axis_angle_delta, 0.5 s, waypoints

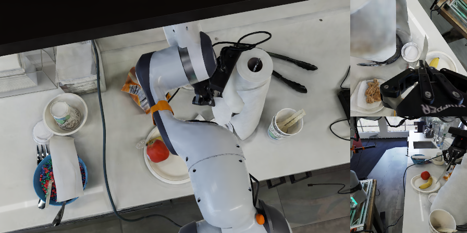R 583 -197 208, -41 -16 -90, -63 77 15, 4. Camera 308 51 1199, 27 -12 -95, -43 -90 0

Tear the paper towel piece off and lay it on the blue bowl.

position: 0.4 0.0 0.4; rotation: -0.31 -0.63 -0.71 1.6; gripper: 0.0
